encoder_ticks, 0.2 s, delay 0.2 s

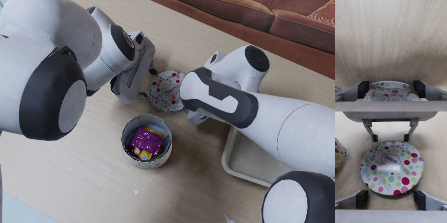R joints -4 57 33 -94 -2 150 -37, 615 104 16, -6 44 -90, 99 14 0, 78. L joints 6 40 3 -110 -53 136 -1, 594 248 18, 7 -52 -85, 99 14 -1, 78. Camera 173 -25 873, 38 19 -90, 44 -90 0
1997,2701,2419,973,2023,3753,1626,78,2111,2508,2078,795,1444,3601,2031,78

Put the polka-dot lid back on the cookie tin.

1997,2701,2419,974,2023,3753,1626,78,2108,2507,2077,790,1445,3614,2029,77
